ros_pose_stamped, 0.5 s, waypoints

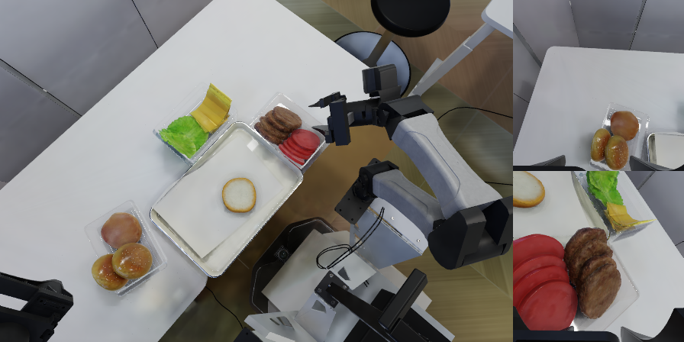R 235 -336 80, 71 43 -56, 70 -50 50, 54. L 347 300 297, 72 2 -69, 3 -100 0, 74. Camera 153 5 765, 15 -18 -97, -77 -64 0
right_pose: {position: {x: 0.2345, y: -0.3364, z: 0.0800}, orientation: {x: 0.730, y: 0.498, z: 0.467, w: 0.026}}
right_gripper: {position: 0.0539}
left_pose: {position: {x: 0.3472, y: 0.3003, z: 0.2966}, orientation: {x: -0.919, y: -0.016, z: -0.393, w: 0.004}}
left_gripper: {position: 0.0739}

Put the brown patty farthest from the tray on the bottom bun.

right_pose: {position: {x: 0.2670, y: -0.3066, z: 0.0537}, orientation: {x: 0.672, y: 0.560, z: 0.484, w: -0.008}}
right_gripper: {position: 0.0557}
